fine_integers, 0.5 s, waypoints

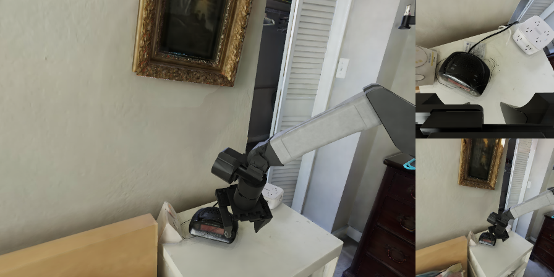R 525 -32 57, 26 -39 -88, -75 -66 7, 74. Camera 370 513 506, 42 -84 -33, -88 -47 6
52490,-3204,5742,25785,-11422,5961,7400

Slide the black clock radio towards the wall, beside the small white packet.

51736,171,12000,25700,-11589,6928,7329
